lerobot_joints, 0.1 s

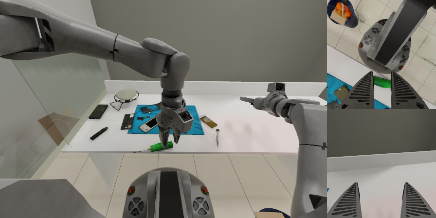R joints -79 -12 25 -118 5 -63 12, 402 -486 176, 89 -19 -43, -21 -98 0, 119. L joints -18 28 109 -117 -13 26 -71, 135 -2 130, -1 0 -100, -50 87 0, 48. Base. Camera -235 26 581, 81 0 -59, 0 -100 0
{"right_j1.pos": -79.2, "right_j2.pos": -12.5, "right_j3.pos": 24.7, "right_j4.pos": -118.3, "right_j5.pos": 5.4, "right_j6.pos": -62.6, "right_j7.pos": 11.9, "right_grip.pos": 99, "left_j1.pos": -18.3, "left_j2.pos": 27.8, "left_j3.pos": 109.2, "left_j4.pos": -117.3, "left_j5.pos": -12.6, "left_j6.pos": 25.5, "left_j7.pos": -71.4, "left_grip.pos": 40, "forward.pos": 0.0, "left.pos": 0.0, "turn_left.pos": 0.0}

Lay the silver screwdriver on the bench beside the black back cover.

{"right_j1.pos": -79.2, "right_j2.pos": -12.5, "right_j3.pos": 24.7, "right_j4.pos": -118.3, "right_j5.pos": 5.4, "right_j6.pos": -62.6, "right_j7.pos": 11.9, "right_grip.pos": 99, "left_j1.pos": -18.3, "left_j2.pos": 27.8, "left_j3.pos": 109.2, "left_j4.pos": -117.3, "left_j5.pos": -12.6, "left_j6.pos": 25.5, "left_j7.pos": -71.4, "left_grip.pos": 40, "forward.pos": 9.1, "left.pos": -5.1, "turn_left.pos": 0.0}
